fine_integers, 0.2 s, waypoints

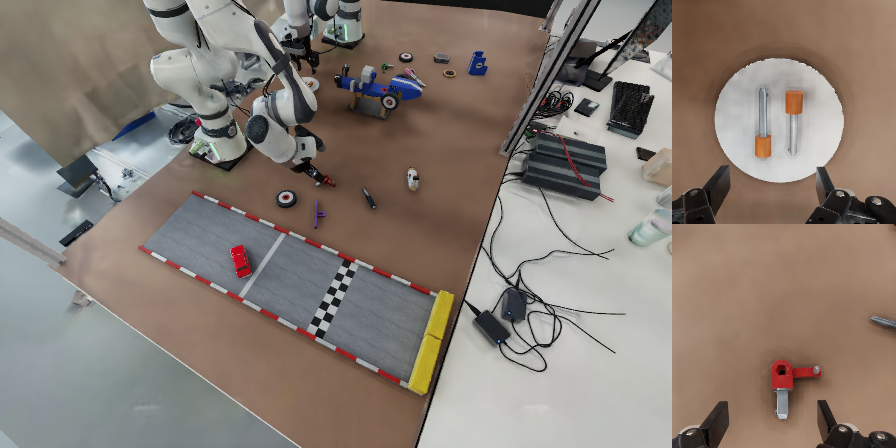R 403 -512 67, 13 48 -87, 96 -28 -1, 76. L 24 36 74, 2 8 -100, -100 -4 -2, 74. Camera 846 -1128 869, -28 48 -83, 87 49 -2
40293,-51225,6684,-22138,-16493,-5815,7617,2410,3608,7373,-22084,21251,664,7434

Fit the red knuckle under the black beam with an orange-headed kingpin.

41261,-50002,3621,-22028,-16717,-5893,4896,2577,3215,7092,-20981,20408,-1024,3447
